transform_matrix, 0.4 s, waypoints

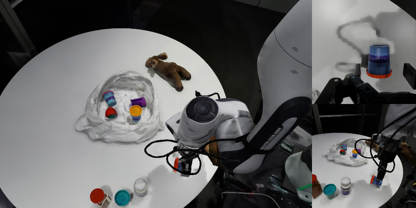R 365 170 70, 1 -1 -100, -37 93 -1, 70. Camera 304 468 866, 28 -47 -84, -86 -51 0
matrix: -0.927 -0.375 0.012 0.365 -0.375 0.927 -0.006 0.170 -0.008 -0.010 -1.000 0.070; gripper: 0.070

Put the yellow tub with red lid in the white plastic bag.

matrix: -0.924 -0.382 0.002 0.368 -0.382 0.924 0.001 0.173 -0.003 0.000 -1.000 0.022; gripper: 0.071
